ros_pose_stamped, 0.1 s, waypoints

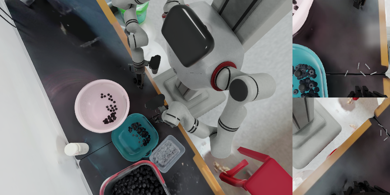R 204 -81 42, 11 30 -95, 66 69 29, 15. L 210 135 56, 2 -14 -99, -100 -1 -2, 8. Camera 346 219 1046, -13 -22 -97, -86 50 0
right_pose: {position: {x: 0.2040, y: -0.0806, z: 0.0424}, orientation: {x: -0.358, y: -0.920, z: -0.161, w: 0.004}}
right_gripper: {position: 0.0151}
left_pose: {position: {x: 0.2101, y: 0.1353, z: 0.0563}, orientation: {x: 0.709, y: -0.702, z: 0.055, w: 0.042}}
left_gripper: {position: 0.0081}

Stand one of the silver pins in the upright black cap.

right_pose: {position: {x: 0.1997, y: -0.0668, z: 0.0421}, orientation: {x: -0.381, y: -0.906, z: -0.183, w: 0.031}}
right_gripper: {position: 0.0092}
left_pose: {position: {x: 0.2102, y: 0.1291, z: 0.0513}, orientation: {x: 0.708, y: -0.703, z: 0.056, w: 0.041}}
left_gripper: {position: 0.0067}
